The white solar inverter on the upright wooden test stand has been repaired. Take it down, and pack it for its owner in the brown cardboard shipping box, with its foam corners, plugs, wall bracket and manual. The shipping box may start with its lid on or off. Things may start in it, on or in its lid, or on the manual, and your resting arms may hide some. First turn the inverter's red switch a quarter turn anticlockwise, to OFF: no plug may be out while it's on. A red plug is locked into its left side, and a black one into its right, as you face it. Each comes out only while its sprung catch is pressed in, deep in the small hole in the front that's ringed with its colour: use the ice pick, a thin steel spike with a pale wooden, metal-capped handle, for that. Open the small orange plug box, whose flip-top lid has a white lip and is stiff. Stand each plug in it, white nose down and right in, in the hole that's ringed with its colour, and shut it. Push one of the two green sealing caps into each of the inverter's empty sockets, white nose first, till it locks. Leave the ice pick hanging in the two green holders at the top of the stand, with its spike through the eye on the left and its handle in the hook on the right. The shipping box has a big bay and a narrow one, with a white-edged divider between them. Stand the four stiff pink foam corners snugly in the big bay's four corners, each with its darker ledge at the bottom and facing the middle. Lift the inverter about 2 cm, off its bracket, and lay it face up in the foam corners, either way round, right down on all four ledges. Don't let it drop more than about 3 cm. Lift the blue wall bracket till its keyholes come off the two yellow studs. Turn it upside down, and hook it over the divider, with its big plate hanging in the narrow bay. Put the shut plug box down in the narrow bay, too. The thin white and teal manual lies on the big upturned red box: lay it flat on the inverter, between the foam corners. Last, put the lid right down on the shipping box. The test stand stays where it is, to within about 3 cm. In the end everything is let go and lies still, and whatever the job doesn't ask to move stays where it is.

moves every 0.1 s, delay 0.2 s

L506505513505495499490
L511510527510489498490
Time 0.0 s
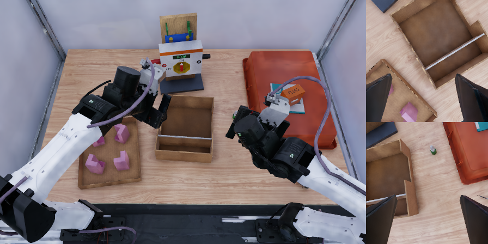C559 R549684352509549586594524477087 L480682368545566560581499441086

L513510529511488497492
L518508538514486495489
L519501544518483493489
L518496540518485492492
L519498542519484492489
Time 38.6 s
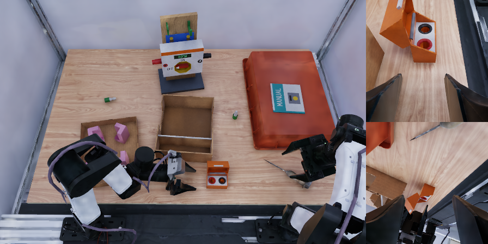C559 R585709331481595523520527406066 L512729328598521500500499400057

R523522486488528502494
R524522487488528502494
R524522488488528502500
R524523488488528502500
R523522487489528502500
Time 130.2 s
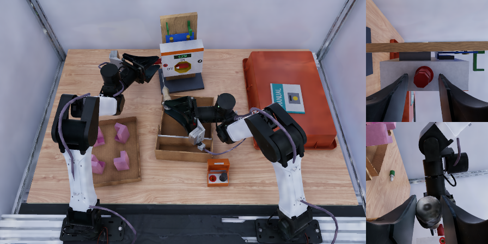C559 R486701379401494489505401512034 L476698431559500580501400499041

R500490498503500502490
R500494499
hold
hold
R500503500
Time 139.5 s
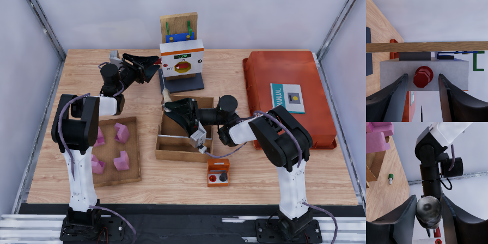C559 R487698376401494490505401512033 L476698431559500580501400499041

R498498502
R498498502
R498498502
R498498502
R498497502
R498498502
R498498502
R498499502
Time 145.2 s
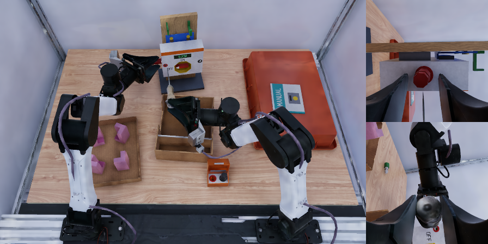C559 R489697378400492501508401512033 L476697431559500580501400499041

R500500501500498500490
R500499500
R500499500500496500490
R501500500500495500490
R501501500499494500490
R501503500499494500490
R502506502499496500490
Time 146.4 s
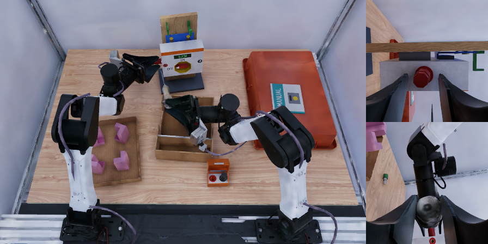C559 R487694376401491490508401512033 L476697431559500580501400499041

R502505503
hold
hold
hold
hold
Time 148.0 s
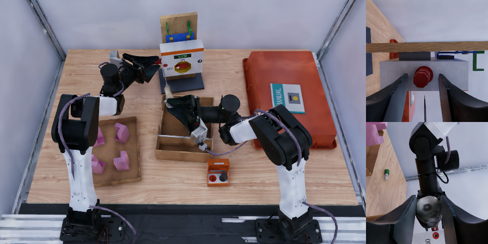C559 R488696378401491494508401513033 L476697431559500580501400499041

R501498507499505500490
R501499505499503500490
R501499504
R500499503
R500499503
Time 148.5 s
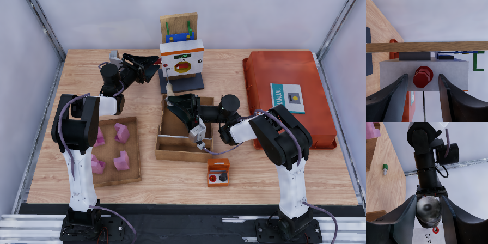C559 R488696380400490498509401513033 L476697431559500580501400499041

R501499503
R500499501
hold
hold
hold
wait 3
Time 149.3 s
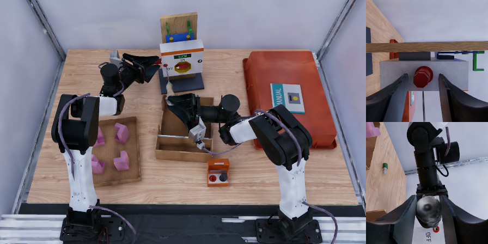C559 R488696380400490499509401514033 L476697431559500580501400499041

R500498504 L500501500500500500460
R499498507 L500500500500500500460
R498498510 L500501500500500500472
R498498511 L500501500500500500482
R499500507 L497501500500500500482
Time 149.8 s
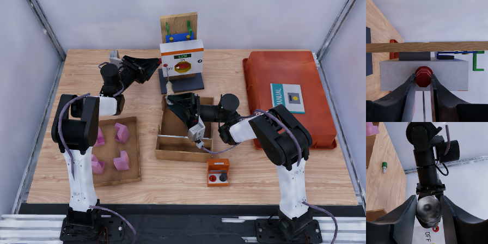C559 R488696382400491500509401514033 L476697431559500580501400499018

R500501505 L494501499500500500482
R501503503 L493501499
R501503503 L491501499
R501503503 L490501498
R501503503 L487501498
R501503503 L487501498
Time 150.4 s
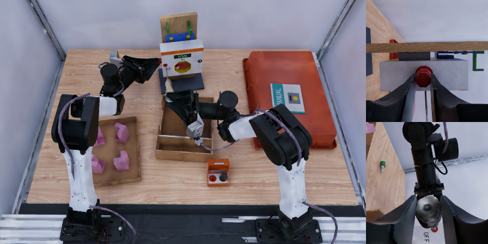C559 R487695383400491500509402515033 L476697431559500580501400499018

R502503503 L490501498
R502503503 L492501499
R503502503 L493501499
R502502503 L494501499
R502501503 L494501499
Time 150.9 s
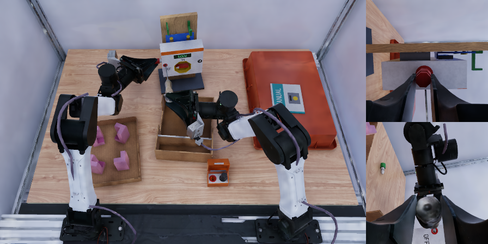C559 R487695383400491498509401514033 L475697431560499580501400499018

R502501503 L494501499
R502501503 L496501499
R502501503 L498501499
R502501503
R502501503
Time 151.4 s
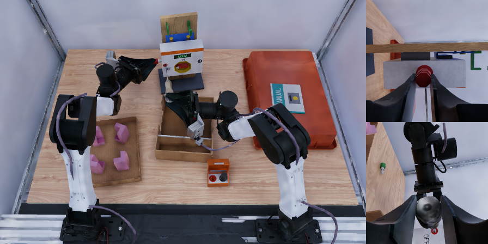C559 R487695383400490498509401513033 L473698430560499580501400499018

R502501503
R502501503
R502501503
R502501503
R501501503
R501500503
R501500503
R501501503
R501500502
R501500502
R501500502
R502501495
R503501489
R503501481
R503501473
R505494460497500500490
R506489447495498500490
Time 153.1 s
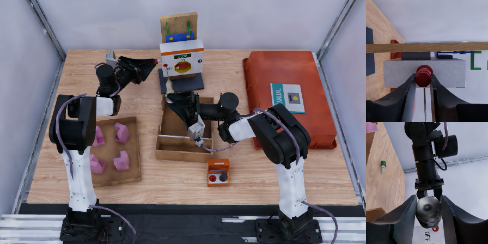C559 R489697383401490502510401513033 L473698430560499580501400499018

R503485443495496500490
R503475452489496501490
R503466461484496502490
R505466473478497503490
R506471479474497503490
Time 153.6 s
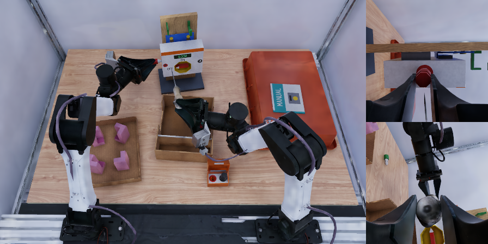C559 R496692376401490514513403522033 L473698430560499580501400499018

R504483485471497503490
R504492490468498503490
R502490492469498504490
R500482492471498506490
R499474493473498508490
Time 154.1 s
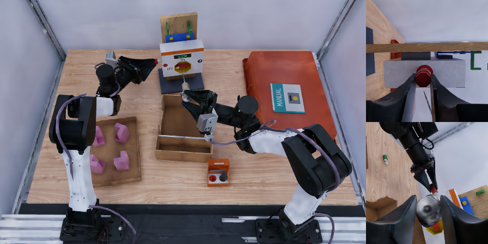C559 R502685379404491528522416550033 L473698430560499580501400499018

R499471493474498509490
R499474493474498510490
R498476493474498511490
R498476493474498512490
R497475493475498512490
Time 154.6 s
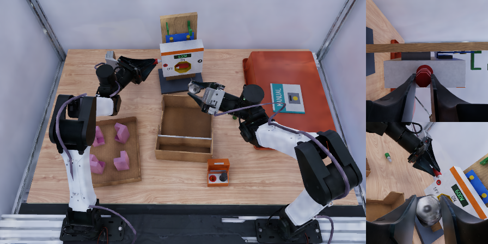C559 R508679386409493542537440571033 L473698430560499580501400499018

R497472493476498513490
R497470493477498514490
R497470493478498515490
R496471493478498516490
R495471493479499516490
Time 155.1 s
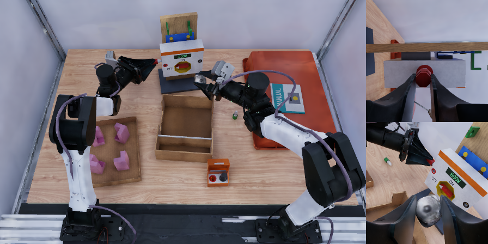C559 R513675394417496555554472579033 L473698430560499580501400499018

R495470494479499517490
R494470494480499518490
R494470495480499518490
R494472497481499519490
R493474498481499519490
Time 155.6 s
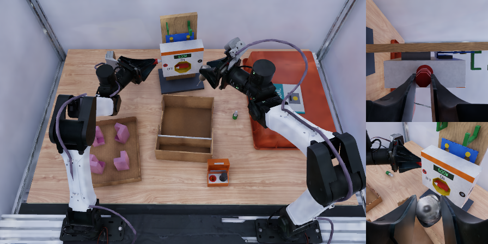C559 R519669400426497567567505574033 L473698430560499580501400499018

R493477499481499520490 L491500499
R492481501480499520490 L482500498
R490484502481498520490 L477495485500497502490
R490484502481498520490 L473490473500494504490
R486486497487496516490 L481486473501495504490
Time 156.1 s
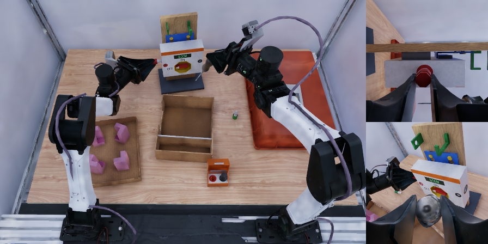C559 R525662408437498577572537559033 L470699430559501581501400500018

R485486495489495515490 L494470474504492506490
R484485495490495515490 L502465476504488508490
R484484496491495514490 L505474475501486509490
R486482500490497516490 L510472474500483511490
R487481501490497518490 L510474476500481512490
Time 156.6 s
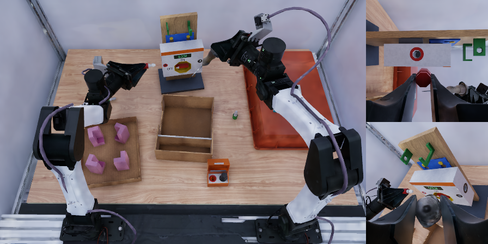C559 R528660413445502584568559543033 L466690417550505586508400501018

R485483498492496515490 L504488483498482511490
R486484500491497517490 L503491485497479512490
R487483503490498519490 L503494487495476513490
R488481507489499522490 L509498488494474515490
R490480509489500524490 L512495489495473516490
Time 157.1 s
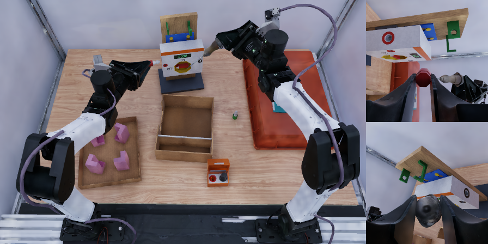C559 R532657420454504589559576527033 L472677408533508594520402502018

R491482510489501525490 L511496498496470517490
R490483511490501525490 L510495506498469517490
R489483512491501526490 L512496512499468517490
R488484514491501526490 L513504517498468517490
R487487516492501527490 L516514521497467518490
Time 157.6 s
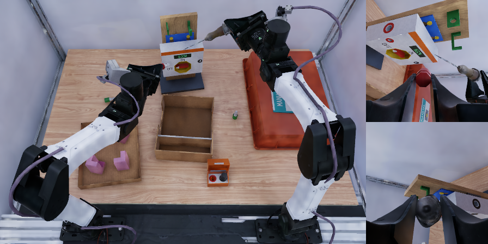C559 R539654430468506594538592507033 L482672402506514599536407511018

R487489519493502527490 L517517521497468518490
R483494520495501524490 L508513515498475513490
R481496519498500520490 L499509509499483509490
R479495514500499516490 L490506504499489505490
R478492508502497513490 L493501504500493502490
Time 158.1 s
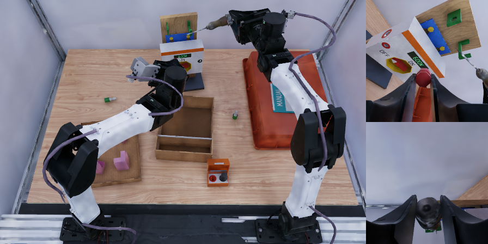C559 R542657441478512597512599491032 L491676407477516596547415525018

R476490500504495509490 L497501505500495501490
R473489495506493506490 L499500505501496501490
R472488492507492504490 L501502505
R471490490508491503490 L501507504
R469493490507490502490 L502506503
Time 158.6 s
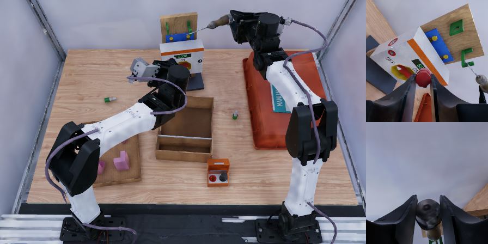C559 R543661446483514598502599487031 L488674408470515594547416528018

R467498489506489502490 L502500501
R465500488505489501490 L501496500
R463502488505489501490 L501495500
R463502488504489501490 L501495500
R465500488504489501490 L500497500
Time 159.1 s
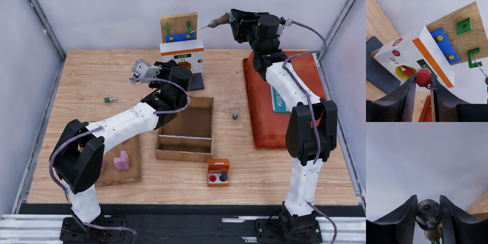C559 R544661446484511598500599489031 L489677408469515594548417529018

R466499488503489500490 L500497500
R466499488503489500490 L500498500
R466499488503489500490
R466499488503489500490
R468498489503489500490
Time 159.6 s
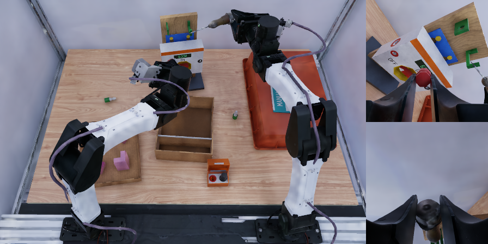C559 R544662446484510598500599490031 L489676409469515594547417528018

R475496491503491500490
R486494494503493500490
R496495497502496500490
R500497498
R501498499
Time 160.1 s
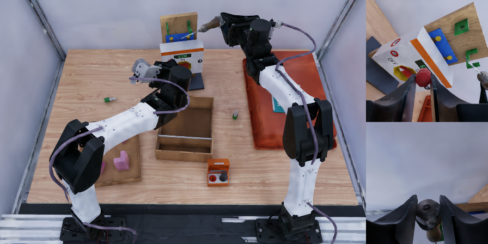C559 R534662443476508597500600492031 L489676409469515594547417528018

R503499500
R503499500
R503499500
R504499500
R503499500
R503499500
R502499500
hold
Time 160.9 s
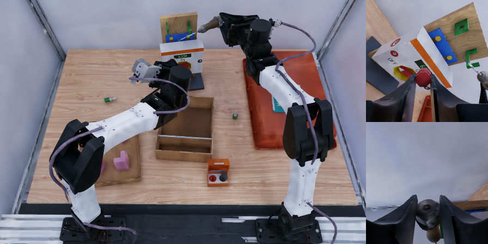C559 R534662443474507596500600493031 L489676409469514594547417528018

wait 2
R501493499500500500505
R501486499
R500483498500503500500
R498479498501505501500
R499475498503510501500
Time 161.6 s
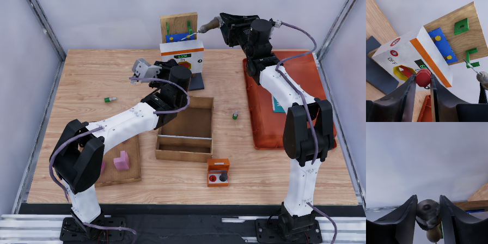C559 R535663443474509596501600490031 L489676409470515594547417528018

R499472497505514502500
R499472496506517503500
R499472494506519504500
R503474494506520504500
R506477495506520505500
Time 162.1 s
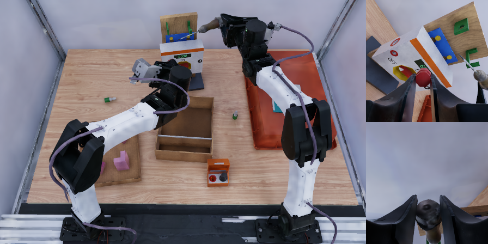C559 R535663444488510599501599490031 L489676409470515594547417528018

R507483496506516505500
R507486496506511505500
R506489497506507504500
R505491497505505504500
R502491497505503503500
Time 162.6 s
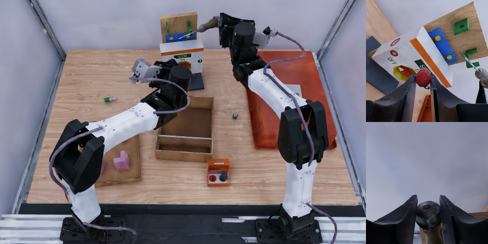C559 R535663443502508600499600492031 L489676409470515594547417528018

R500492497504502503500
R499491497504502503500
R498489496504502503500
R498488497504501503500
R499488497504501503500
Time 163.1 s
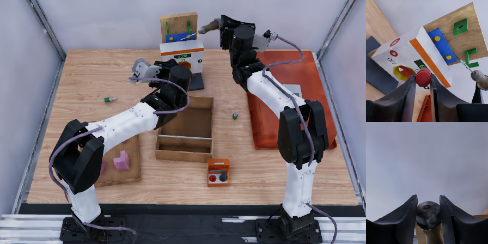C559 R536664443504507600499600493031 L489676408470514594547417528018

R500488497504501503500
R498488497504501503500
R499488497503501503500
R500488497503501502500
R499490498
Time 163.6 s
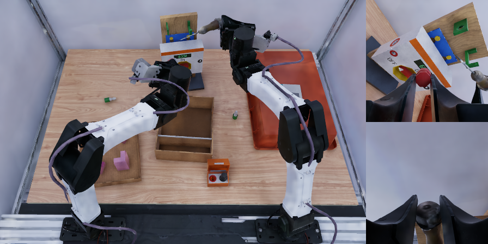C559 R536664443505506600498600494031 L489676408470514594547417528018

R499492498
R498496499
hold
R499503500
R499503501
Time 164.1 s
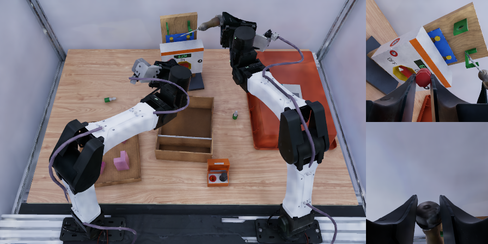C559 R536661442505503600496600497031 L489676408470514594547417528018

R499503501
R499503501
R499503501
R500503501
R500502501
R499502500
R499502500
R500496500
R500490499
R500484499
R500475498
R500474498
R500479498
R500486498
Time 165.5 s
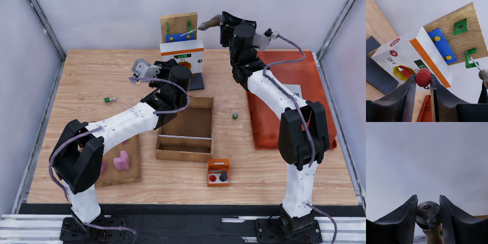C559 R536659443505505600496600495031 L489676408470514594547417528018

R500489498
R500487497502505501500
R500485496503510501500
R500485496503514501500
R501487496503517500500
